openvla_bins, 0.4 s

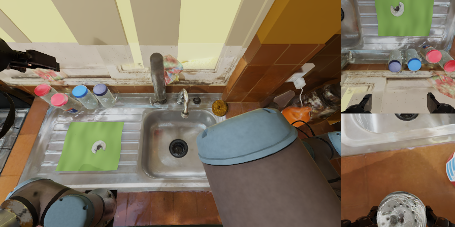R 433 209 706, -21 40 89, 15 -89 43, 75. L -360 -128 418, -1 -7 100, -100 1 -1, 88. Camera 754, 1 -44 -90

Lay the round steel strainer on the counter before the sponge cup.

128 128 128 128 128 128 101 128 128 128 128 128 128 255
